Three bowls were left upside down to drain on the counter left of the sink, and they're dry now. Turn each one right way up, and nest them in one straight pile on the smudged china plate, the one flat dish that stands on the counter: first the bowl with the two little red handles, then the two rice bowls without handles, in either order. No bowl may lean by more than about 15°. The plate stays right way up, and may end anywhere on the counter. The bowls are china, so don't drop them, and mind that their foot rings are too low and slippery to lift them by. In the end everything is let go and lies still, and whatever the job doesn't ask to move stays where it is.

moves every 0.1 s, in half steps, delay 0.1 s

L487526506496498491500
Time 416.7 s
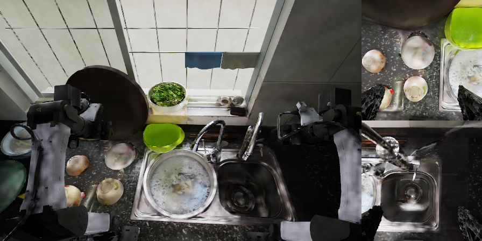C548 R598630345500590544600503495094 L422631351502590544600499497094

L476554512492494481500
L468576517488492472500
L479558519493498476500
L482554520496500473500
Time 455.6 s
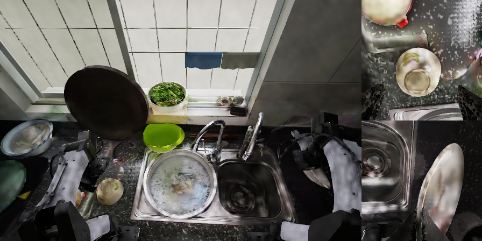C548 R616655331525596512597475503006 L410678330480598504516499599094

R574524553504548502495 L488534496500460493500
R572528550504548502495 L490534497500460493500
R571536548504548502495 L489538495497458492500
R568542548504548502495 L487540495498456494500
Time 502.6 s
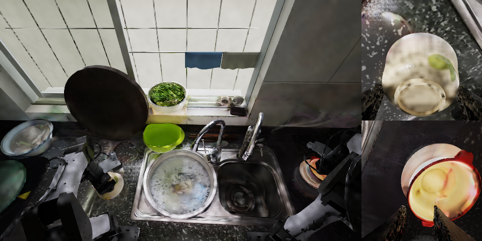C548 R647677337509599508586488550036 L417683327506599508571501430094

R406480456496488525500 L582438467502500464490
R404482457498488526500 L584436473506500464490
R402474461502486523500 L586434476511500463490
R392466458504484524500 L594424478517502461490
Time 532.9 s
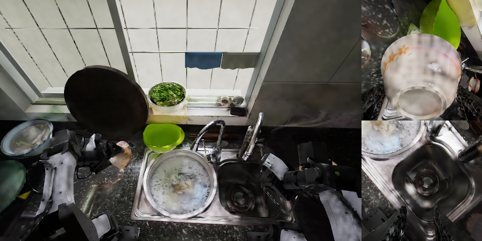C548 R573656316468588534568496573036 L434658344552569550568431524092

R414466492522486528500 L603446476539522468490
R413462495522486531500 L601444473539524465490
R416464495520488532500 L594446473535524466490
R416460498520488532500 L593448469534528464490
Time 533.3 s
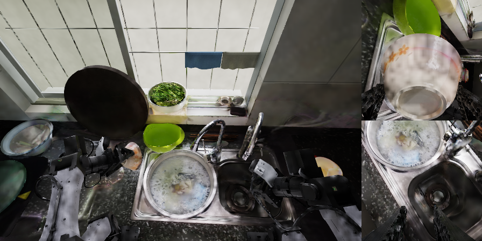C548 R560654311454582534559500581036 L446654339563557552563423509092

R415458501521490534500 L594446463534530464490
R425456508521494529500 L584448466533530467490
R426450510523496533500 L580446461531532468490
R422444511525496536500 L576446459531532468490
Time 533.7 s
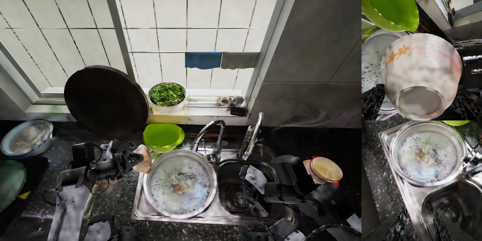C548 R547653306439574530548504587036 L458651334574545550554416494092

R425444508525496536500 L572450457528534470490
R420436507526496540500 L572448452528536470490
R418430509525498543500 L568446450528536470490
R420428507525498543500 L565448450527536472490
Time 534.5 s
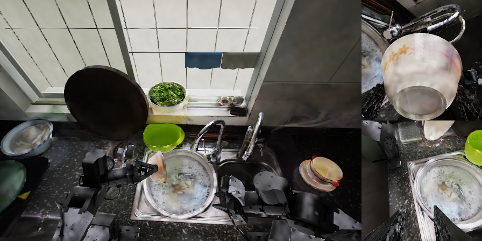C548 R524649298418552522529507595036 L476644321592522531532410470092

R423412505525512556500 L553440453532528473490
R433418506522512553500 L543442460530522474490
R446416514521520554500 L539446468527518476490
R457410515521522554500 L534452476526514477490
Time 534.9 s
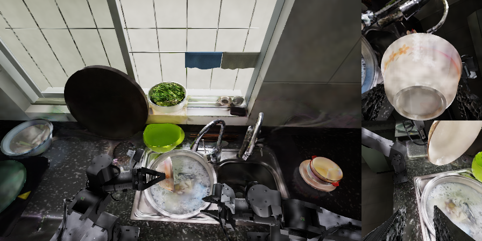C548 R514647294410538522526504597036 L483640314598512518518410460092

R464412511520522552500 L534456476524514478490
R473414517516522547500 L526462482522512479490
R479418519515524546500 L521466488521508481490
R484422519517524545500 L515468487519506482490
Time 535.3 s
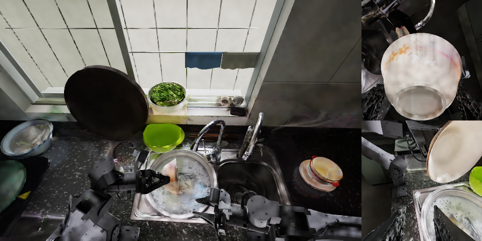C548 R509645293407524528529501596036 L488637310599506511510411455092

R488426514515522543500 L515468482519508482490
R493428515514520537500 L510468486518506485490
R496426515513518535500 L504480488512504489490
R498428514513516535500 L501488487505504494490
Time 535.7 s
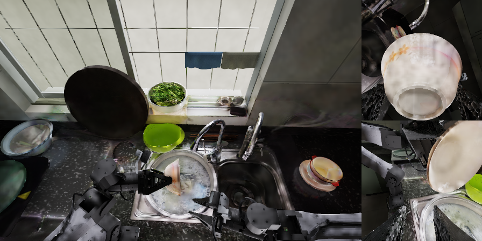C548 R506643292407514533534500594036 L490636309600503508506412453092

R498436511512514531500 L498492487504504495490
R500444510509512523500 L500492486504504495490
R504442509505510518500 L500490486504504495490
R505444511505508518500 L498486487505504494490
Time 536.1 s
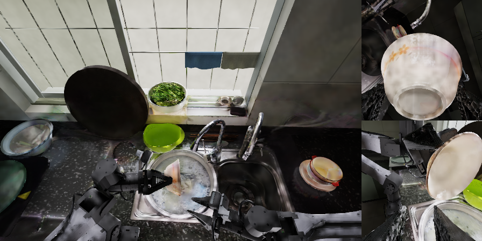C548 R505642293407509536536500593036 L490636309600504508507412454092

R504446509504508517500 L501484487507504493490
R504448509504508517500 L501482487509504491490
R504448509504508517500 L501480487509504491490
R504448509504508517500 L499480488509504491490
R503448508504508517500 L499480488509504491490
R504448509504508517500 L501480487509504491490
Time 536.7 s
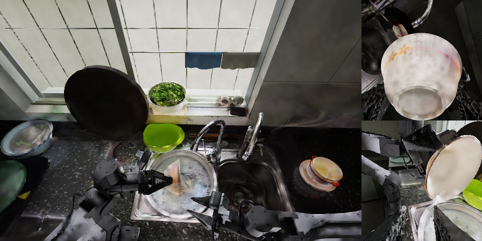C548 R506642293407509537537500593036 L490637309600505508508411455092

R502450506504506517500 L499480488509504491490
R502450506504506517500 L499480488509504491490
R501452504505504514500 L501480487509504491490
R501452504505504514500 L501480487510504490490
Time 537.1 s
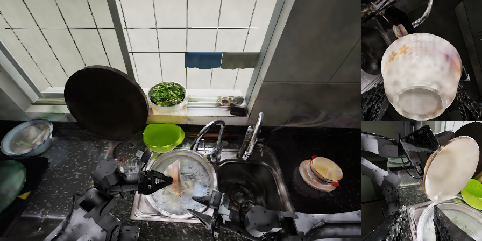C548 R506641293408508538538500593036 L490637309600505508508411455092

R501452504505504514500 L499480488509504491490
R501452504505504514500 L499480488510504490490
R501452504503504515500 L501480487510504490490
R501452504503504515500 L501480487510504490490
R501454504505504514500 L499480488510504490490
R500456503505504514500 L499480488510504490490
R500456503504504512500 L501480487510504490490
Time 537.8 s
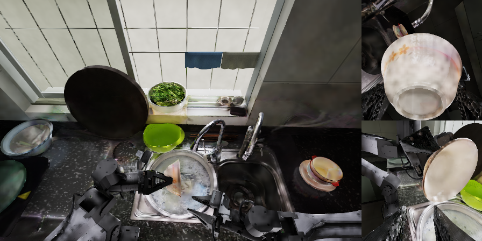C548 R506641294408507538538499592036 L490637309600505508508411455092

R501456502502502513500 L501480487510504490490
R501456502502502513500 L499480488510504490490
R501460502502502513500 L499480488511504492490
R500462503502502510500 L501480487511504492490
R500462503502502510500 L501480487511504492490
R498462501502502510500 L501480487511504492490
R498462501502502510500 L499480488511504492490
R501460502504502512500 L499480488511504492490
R501460502502502513500 L499482488511504492490
R501460502502502513500 L499482488511504492490
R500462503502502510500 L499482488511502492490
R500462503502502510500 L500482490511502492490
R500464503502502510500 L500484490510504493490
R500462503502502510500 L500484490509502491490
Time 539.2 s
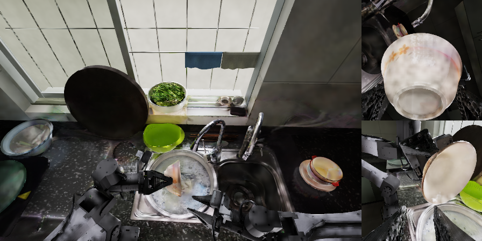C548 R506640294408507539539499592036 L490637309600505508508411456091

R500462503502502510500 L499484491509502491490
R501462502502502510500 L499482491510502493490
R501462502502502510500 L500484493510502493490
R498462501502502510500 L499484491510502493490
R500464503502502510500 L499484491510502493490
R500462503502502510500 L499484491510502493490
R501460502501502512500 L500484493510502493490
R501462502502502510500 L500484493510502493490
R483452514504500524500 L499486498507500495490
R467442526504498537500 L500488503503498498490
R455424527504496541500 L498488501
R453420521502492538500 L497484500507500495490
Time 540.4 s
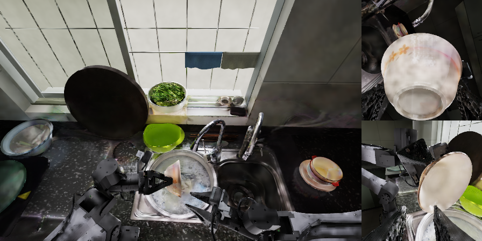C548 R503638297408501540540501592036 L490637309600505508508410457091

R471418503503490535500 L499480498508500494490
R473410504504492534500 L500478497508500494490
R469422505502494528500 L500478497508502494490
R475442506502496520500 L499478498508500494490
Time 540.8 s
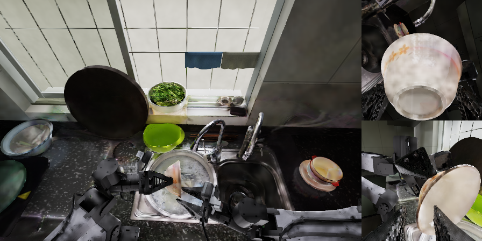C548 R497635299408494538538502592036 L490638309599506508509410457091

R487464502499498513500 L499478498508500494490
R500474500500498510500 L499476496510502493490
R502484499499498508500 L499476496510502493490
R502490499499498506500 L499476496510502493490
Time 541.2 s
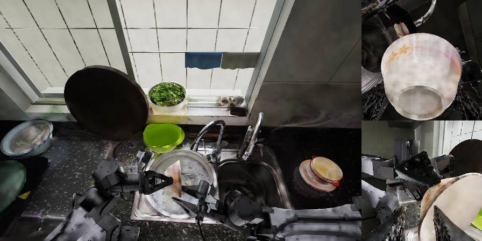C548 R494634299408494538538502593036 L490638309599506508509410458091

R502496499498498504500 L499476496510502493490
R502500499497498502500 L499476496510502493490
R503508498497498500500 L499476496510502493490
R504512499 L499476496510500493490
R504512499 L499476496510500493490
R503512498 L499476496510500493490
R502506499 L499476498510500493490
R502504499 L499476498510500493490
R502504499 L498476497510500493490
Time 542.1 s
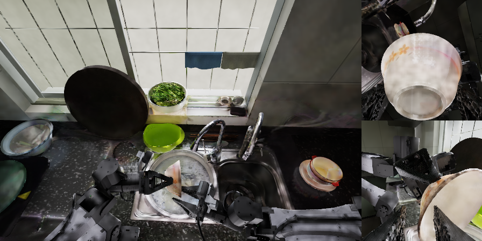C548 R495636299408494538538502593036 L490638309599506508509410458091

L499476496510500493490
R502504499 L499476496510500493490
L498476497510500493490
L499478498510500493490
R501494502 L499476498510500493490
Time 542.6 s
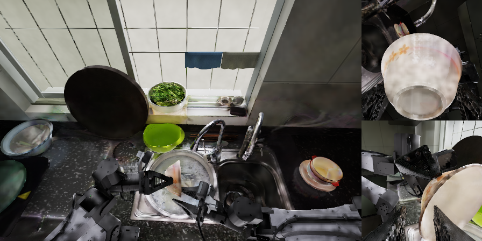C548 R495637299407495537537503593036 L490638309599506508509410458091

R501494502 L499476496510502493490
R501496502 L499476496510502493490
L499476496510502493490
L499476496510500493490
R501498502500500500464 L499476496510500493490
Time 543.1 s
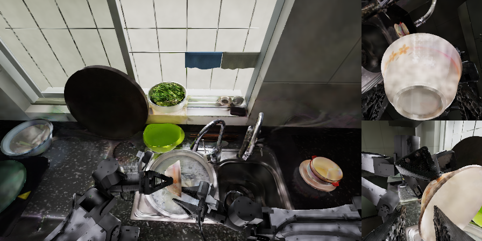C548 R495636299407495537537503593036 L490638309599506508509410458091

R500498500500500500464 L499476496510500493490
R500498500500500500487 L498476497510500493490
R499498491500496500494 L500476493510504493490
R498498490500496500495 L499476491510504493490
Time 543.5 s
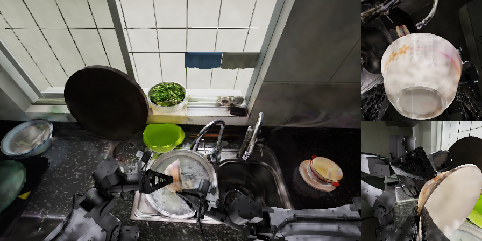C548 R495636301408495539539504592006 L490638310599507510510410458091

R498498490502496499495 L500476490510504493490
R498498490 L500476490510504493490
R498498490 L499476491510504493490
R498498490 L499476491510504493514
R498498490 L499476491510504493500
R498498490 L500476490510506493500
R498498490 L500476490510506493500
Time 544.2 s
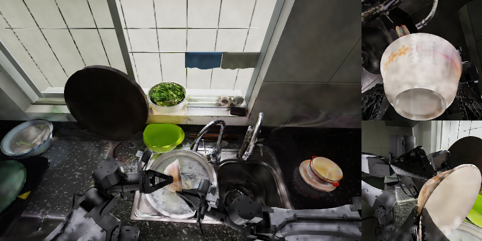C548 R495636301408495539539504592006 L490638310599507511510410458094

R498498490 L500476490510506493500
R499498491 L499476488510506493500
R525484494502494503495 L476476487510502493500
R554472496502492506495 L454474486508498494500
